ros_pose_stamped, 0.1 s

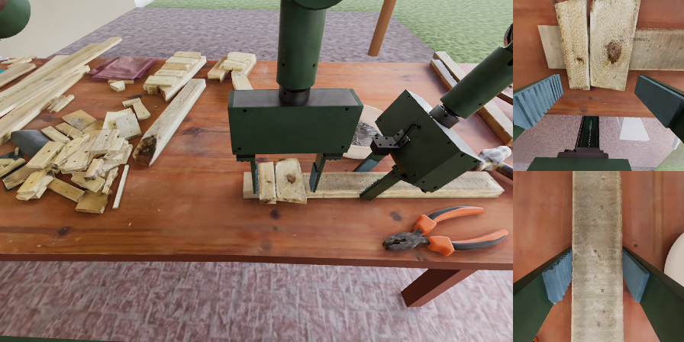R 448 -183 16, -1 43 -90, 100 4 1, 48. L 405 -30 57, 0 -1 -100, 6 -100 1, 86. Base. Head 2 45. Camera 139 4 351, 70 3 -71, 4 -100 0
right_pose: {position: {x: 0.4481, y: -0.1834, z: 0.0160}, orientation: {x: -0.674, y: -0.705, z: -0.155, w: 0.157}}
right_gripper: {position: 0.0476}
left_pose: {position: {x: 0.4050, y: -0.0300, z: 0.0566}, orientation: {x: 1.000, y: 0.030, z: -0.002, w: 0.003}}
left_gripper: {position: 0.0860}
base: {forward: 0.0000, left: 0.0000, turn_left: 0.000}
head: {pan: 0.035, tilt: 0.786}

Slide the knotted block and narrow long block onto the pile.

right_pose: {position: {x: 0.4476, y: -0.1857, z: 0.0135}, orientation: {x: -0.674, y: -0.706, z: -0.152, w: 0.156}}
right_gripper: {position: 0.0027}
left_pose: {position: {x: 0.4053, y: -0.0296, z: 0.0545}, orientation: {x: 1.000, y: 0.030, z: -0.002, w: 0.002}}
base: {forward: 0.0000, left: 0.0001, turn_left: 0.000}
